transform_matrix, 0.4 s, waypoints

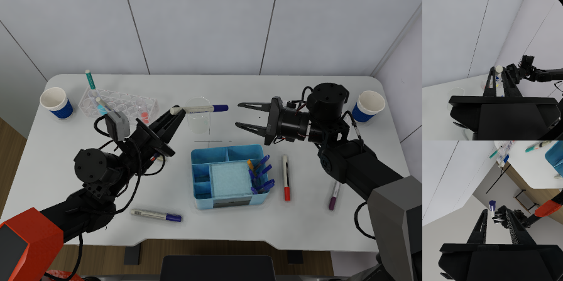R 356 -62 284, 31 93 -18, -72 11 -68, 36. L 326 68 338, 70 -65 29, -71 -60 37, 13. Camera 5 -5 853, 45 1 -89, 1 -100 -1
right matrix: 0.618 -0.722 0.312 0.356 -0.342 0.111 0.933 -0.062 -0.708 -0.683 -0.179 0.284; gripper: 0.036
left matrix: 0.063 -0.710 0.702 0.326 0.469 -0.600 -0.649 0.068 0.881 0.370 0.295 0.338; gripper: 0.013

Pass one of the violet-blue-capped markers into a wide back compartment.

right matrix: 0.629 -0.706 0.325 0.370 -0.358 0.108 0.928 -0.022 -0.690 -0.700 -0.185 0.290
left matrix: 0.062 -0.709 0.702 0.326 0.468 -0.600 -0.648 0.068 0.881 0.369 0.295 0.338; gripper: 0.000
